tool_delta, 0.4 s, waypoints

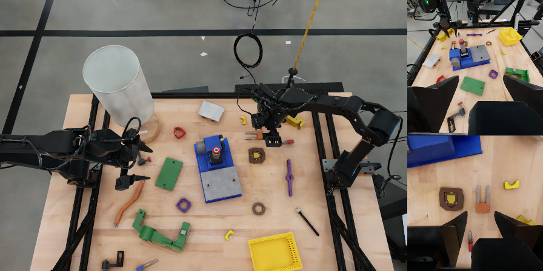R 218 988 447, -18 98 -2, -5 1 100, 49. L -182 836 269, 76 65 -1, -3 2 -100, 80. Camera 1049, -1 92 40, 100 1 0

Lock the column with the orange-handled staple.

R485508503500500502501 L500500500500500500500
